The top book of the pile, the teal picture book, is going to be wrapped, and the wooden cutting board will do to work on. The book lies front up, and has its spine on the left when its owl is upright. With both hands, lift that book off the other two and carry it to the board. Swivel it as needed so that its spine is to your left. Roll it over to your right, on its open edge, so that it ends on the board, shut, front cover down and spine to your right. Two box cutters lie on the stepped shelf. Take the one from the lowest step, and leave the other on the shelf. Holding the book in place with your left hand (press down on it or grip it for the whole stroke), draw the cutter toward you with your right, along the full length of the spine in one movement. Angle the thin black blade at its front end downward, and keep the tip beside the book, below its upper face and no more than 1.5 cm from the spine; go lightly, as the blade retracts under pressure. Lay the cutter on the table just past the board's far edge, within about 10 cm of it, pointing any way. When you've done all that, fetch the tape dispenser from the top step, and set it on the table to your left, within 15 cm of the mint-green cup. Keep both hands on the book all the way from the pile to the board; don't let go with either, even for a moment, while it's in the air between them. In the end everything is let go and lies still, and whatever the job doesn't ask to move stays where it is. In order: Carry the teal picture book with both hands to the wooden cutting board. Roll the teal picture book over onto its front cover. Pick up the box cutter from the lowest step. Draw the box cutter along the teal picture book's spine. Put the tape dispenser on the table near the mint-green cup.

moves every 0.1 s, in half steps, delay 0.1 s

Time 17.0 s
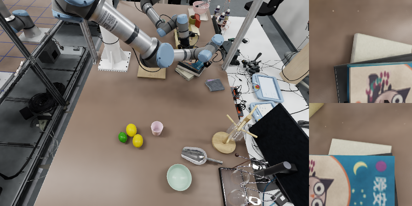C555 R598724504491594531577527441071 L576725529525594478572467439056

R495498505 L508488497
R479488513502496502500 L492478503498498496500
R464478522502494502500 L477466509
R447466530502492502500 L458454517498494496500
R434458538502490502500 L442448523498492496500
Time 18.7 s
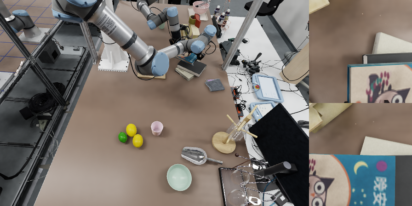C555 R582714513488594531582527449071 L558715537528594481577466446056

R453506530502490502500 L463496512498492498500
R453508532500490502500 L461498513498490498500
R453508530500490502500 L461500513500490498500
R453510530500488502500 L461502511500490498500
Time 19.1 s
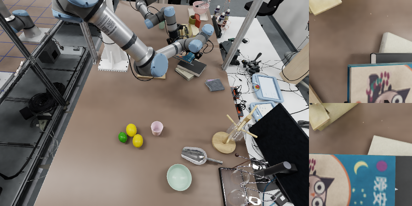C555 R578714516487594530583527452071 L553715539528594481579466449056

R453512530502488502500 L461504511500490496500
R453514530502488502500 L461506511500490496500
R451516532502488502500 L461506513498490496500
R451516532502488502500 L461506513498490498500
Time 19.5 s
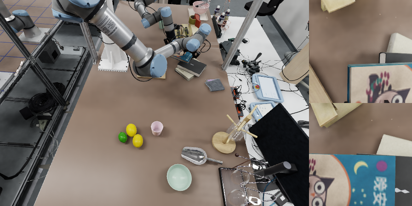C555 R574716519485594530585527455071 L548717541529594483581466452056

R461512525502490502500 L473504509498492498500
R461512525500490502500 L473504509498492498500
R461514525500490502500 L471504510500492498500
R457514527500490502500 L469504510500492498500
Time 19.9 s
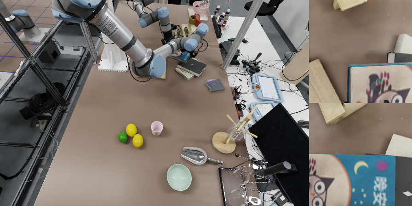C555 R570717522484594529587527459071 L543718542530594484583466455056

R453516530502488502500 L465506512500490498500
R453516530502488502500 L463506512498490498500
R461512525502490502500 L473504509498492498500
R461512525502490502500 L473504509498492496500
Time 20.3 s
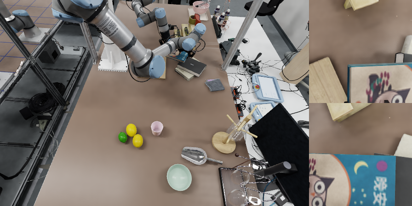C555 R566719524483594529589527462071 L538720544530594485584466458056

R459514525500490502500 L473504509500492496500
R457514527500490502500 L469506510500490496500
R453516528500490502500 L465506510500490498500
R451516530500490502500 L463506512500490498500
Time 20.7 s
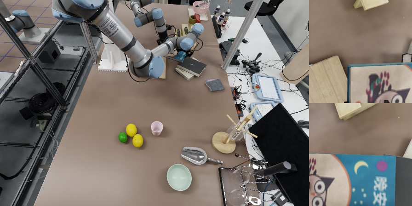C555 R562720527482594528590527465071 L534721546531594486586466461056

R460514523502492502500 L473504509498492498500
R459514525502490502500 L473504509498492498500
R459514525502490502500 L473504509498492498500
R457514527502488502500 L471506510498490496500
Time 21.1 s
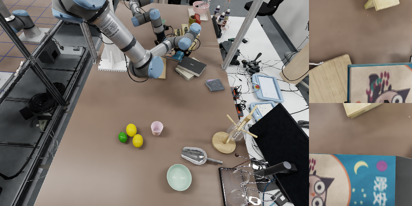C555 R558722530481594527591527468071 L529723547531594487587466464056

R453516528502488502500 L467506512500490496500
R451516528500488502500 L465508512500490496500
R458512523500490502500 L475504509500492498500
R458514523500490502500 L475504509500492498500
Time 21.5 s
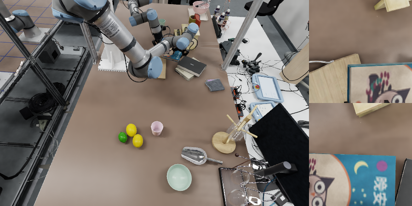C555 R554723532480594527592527472071 L524725549532594489588466468056

R459514525500490502500 L473504509500492498500
R455514528502490502500 L471506511498490498500
R451516528502490502500 L467506512498490496500
R451516530502490502500 L465508514498488496500
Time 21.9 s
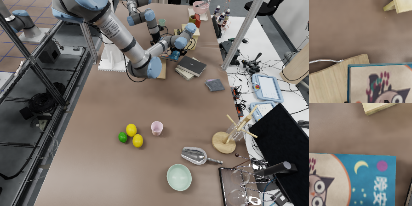C555 R551725535480594526593527476071 L520726550532594490589466471056

R458512523500492502500 L475504509500492496500
R458512523500490502500 L475504511500492496500
R458514523500490502500 L475504509500492498500
R455514526500490502500 L471506511500490498500
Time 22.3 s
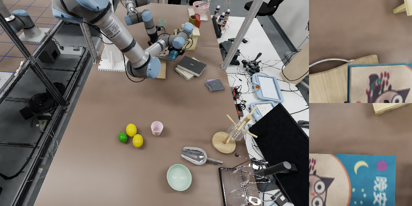C555 R547726537479594525594527479071 L516728552533594491590466474056

R453514530502488502500 L469506512500490498500
R451514532502488502500 L467508514498488498500
R459510525502490502500 L477504511498492496500
R459510525502490502500 L477504511498492496500
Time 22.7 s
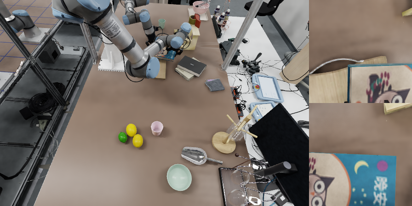C555 R542728540478594524595527483071 L511729553533594492591466478056

R457510527500490502500 L475504511500492496500
R455512530500490502500 L473506511500490498500
R451514530500490502500 L469508512500490498500
R451514532500488502500 L467508512500488498500
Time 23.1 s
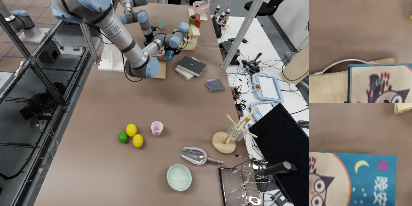C555 R539730542477595523595527486071 L507731555533594493592466481056

R449514532502488502500 L467508514500488496500
R450512534502488502500 L467508514500488496500
R449512532502488502500 L467508514500490496500
R451512532502488502500 L469508514500490496500
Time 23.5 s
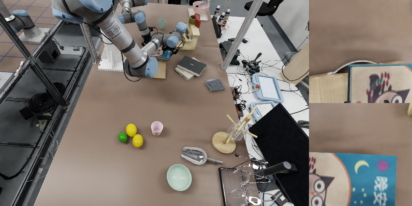C555 R534732545476595522596526490071 L502732557534594495593466485056

R453512530500490502500 L473508511498490498500
R457510527500490504500 L477506511498492498500
R461510525500492504500 L481506508498492498500
R464510522502492504500 L485506508500494496500
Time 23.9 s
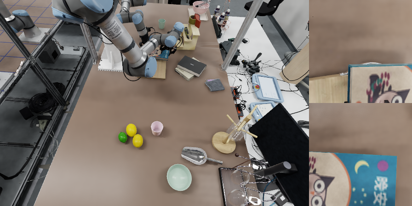C555 R530733548475595521596526494071 L497734558534594496593466488056

R466514520502494502500 L489508507500494496500
R468514518502494502500 L491508507500496496500
R470514518 L493506507
R472514515 L495506505500496498500
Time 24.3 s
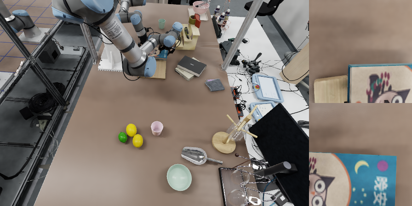C555 R527735550475594521596526496071 L494736559534594497594466490056

R473512513 L497504504
R473512513500496502500 L496504502
R475510511 L498502502
R477510511 L500504504
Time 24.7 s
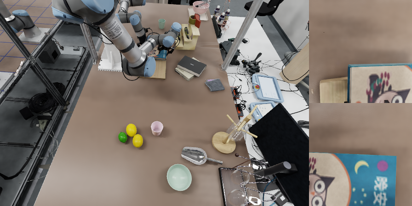C555 R525736551475595521596526497071 L492737560533594497594466491056

R479510509 L502504504
R481510508 L504504502
R483510508 L506504501
R483510508 L508504501
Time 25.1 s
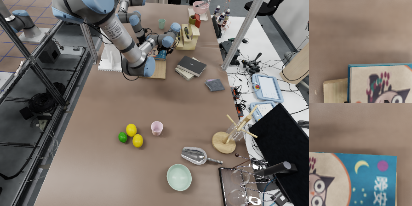C555 R524737552475595521596526498071 L491738560533594498594467492056

R485508508 L508504501
R485508506 L508504501
R485508506 L508502501
R485508506 L508502501
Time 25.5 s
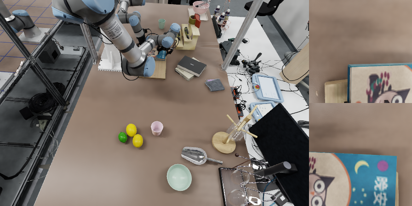C555 R524738552475595520597526498071 L491739561533594497594467492056

R483508506 L508504501
R483508506 L508504501500498496500
R483508506 L508504501
R483510506 L508504501
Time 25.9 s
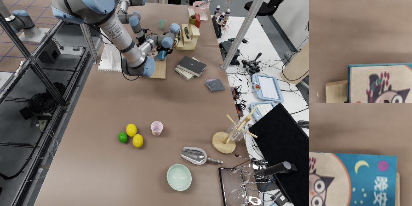C555 R524739552475595521597526498071 L490740561533594498594467492056

R485510506 L508502501
R485508506 L508500501
R486506504 L510498501
R486504504 L510498499
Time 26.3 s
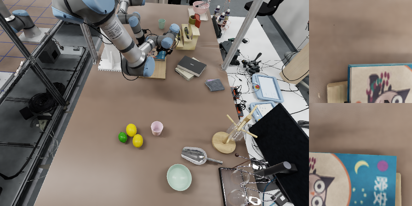C555 R523740553475595521597526498071 L490741561534594498594466492056

R486502504 L512496499
R486502504 L512496499
R486502504 L512496499
R486502504 L512496499
R486502504 L512496499
R486502504 L512498499
R486504504 L512500499
R486506504 L512502499
R486506504 L512500499
R486508504 L512502499
R486510504 L512502499
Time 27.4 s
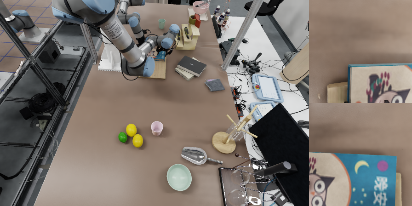C555 R523740553475595521597526498071 L490741561534594498594466492056

R486510504 L512502499
R486508504 L512500499
R487506506 L512500499
R487504506 L512498499
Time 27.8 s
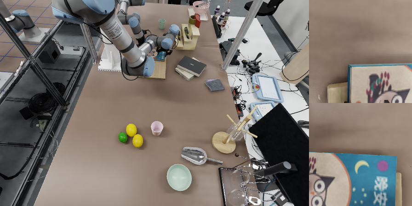C555 R523741553475595520597526498071 L490742561534594498594466492056

R487502506 L512498499
R487502506 L510498499
R487502506 L510498499
R487502506 L510496499
R487502506 L510496499
R487502506 L510496501
R489502505 L508498501
R493502505 L506500499
R495504505 L502500500
R496504502 L500500500
R502500502 L494496501
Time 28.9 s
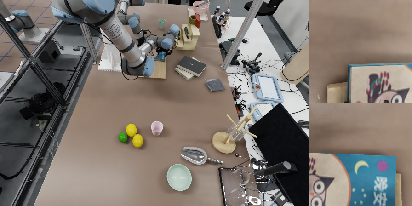C555 R523741553475595521597526498071 L490742561534594498594466492056

R510494499 L486492502
R510490499 L486480504
R512488497 L488468501
R512486497 L490460501
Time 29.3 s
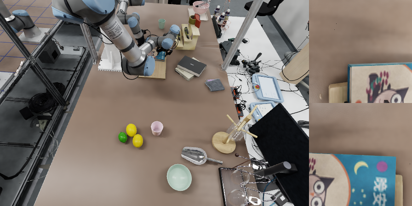C555 R523741554474594521596527498070 L489741561535594498593465492056

R510486497 L494456501
R508478497 L503460506496516497500
R506470497 L511464511491528493500
R503464494 L520472516487544490500
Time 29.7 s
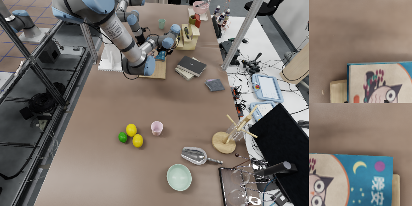C555 R524740553473594521596527498070 L488736562535593497593465491056

R499458488500500498500 L524480517484552488500
R491468479499500494500 L528486519484554488500
R482480468499502492500 L528490519484552488500
R480490466499502490500 L526492515486546488500
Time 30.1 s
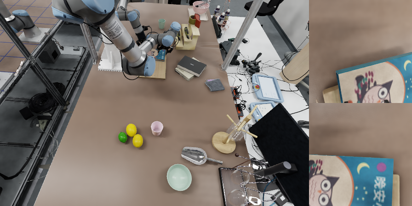C555 R523735553474594521596527499070 L491734564537591484588460475056

R474498465499502488506 L524494515489544489500
R469502463499502488506 L522496516489542489500
R469504461501502488506 L522496516489542489500
R469506461501504488509 L522496516489542489500
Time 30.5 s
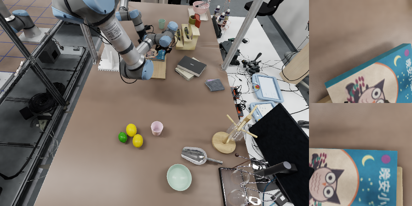C555 R521734549479596521598522498072 L493733565537588472580454462056

R467508460501504488505 L522496516489542489500
R467508462501504488500 L522498516489542489500
R467508462499502488505 L522498517489542489500
R467508462499502488500 L522498517489542489500
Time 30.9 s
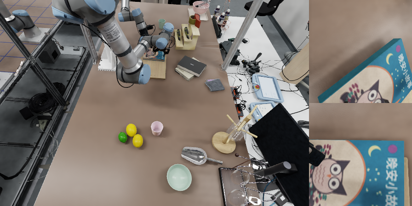C555 R517735545484596521598517496078 L496733567535585461570449451056

R467506462498502486500 L522498517489542489500
R467506460500502486505 L522498517489542489500
R467506460500504486500 L522498517489542491500
R467506460501504488500 L522498517489542491500
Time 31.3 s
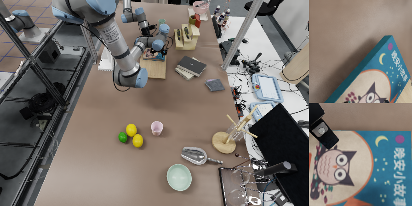C555 R513736541490597521599511496081 L498733569531582451558443442056

R467508462501504488506 L522498517489542491500
R467508462501502488500 L522498517489542489500
R467508462499502488500 L522496516489542489500
R470516467499502488500 L522496517489542489500
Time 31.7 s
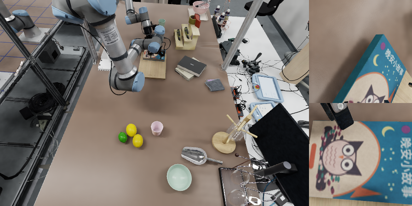C555 R509737537495598521600506494085 L501732571524578443545439436056

R472524471499502490500 L522496517489544489500
R477530477499502492500 L520498518489540489500
R484536488499502494500 L522496517489544489500
R491540495 L522496517486546488500
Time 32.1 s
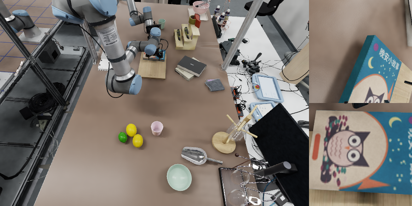C555 R506739533500598521600502494087 L503732573517574435531434432056

R496536500 L520496516489540489500
R501532510 L522496517489546489500
R504526520 L524496519486548488500
R504516520 L520496516489540491500
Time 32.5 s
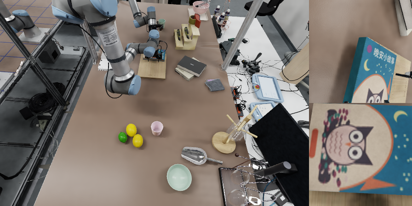C555 R505743534501598521600501493087 L506732575508571430515429431056

R504508520 L518506512491532491500
R504504516 L513514507493524493500
R503502512 L511522505495520495500
R503502512 L508526501496516497500
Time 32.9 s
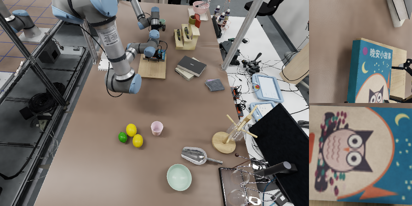C555 R505745536501598521600500493087 L508732577500567426502426433056

R503500510 L508526501496514497500
R501500510 L508524501496512497500
R501500508 L506522501498510496500
R501500506 L506520499498508498500
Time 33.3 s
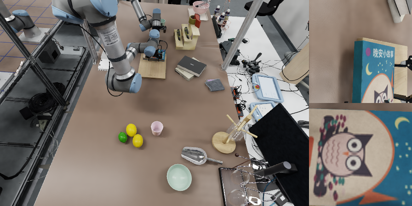C555 R506745538501598521600500493087 L509736577496566425497425434056

R500500504 L504518498
R502500504 L504516498
L502514498
R502500502 L502514498
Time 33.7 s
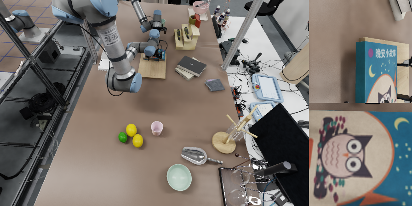C555 R506745539501598521600500493087 L509738577494566425495425434056

R502500502 L502512498
R500500502 L500512498
L500512496
R500500502 L500510496
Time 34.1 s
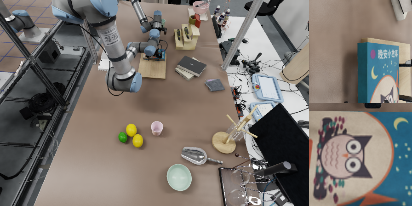C555 R506745539501598521600500493087 L509739577494566425495425434056

L500510496
L500510496
R500500502 L500510498
L500508498
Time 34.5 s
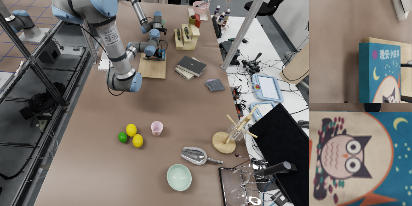C555 R506745539501598521600500493087 L509741577494566425495425434056

L500508498
R500502502 L498508496
L498508496
L498508496
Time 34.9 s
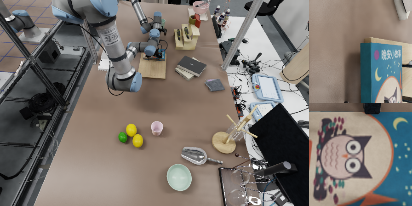C555 R506745539501598521600500493087 L509742577494566425495425434056

R500500502 L500508496
L500506498
L500504498
hold
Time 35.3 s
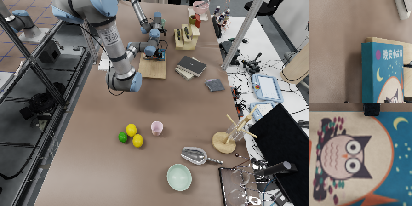C555 R506745540501598521600500493087 L509742576494566425495425434056

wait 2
L496502486
L495502474
L494502464
L493502459
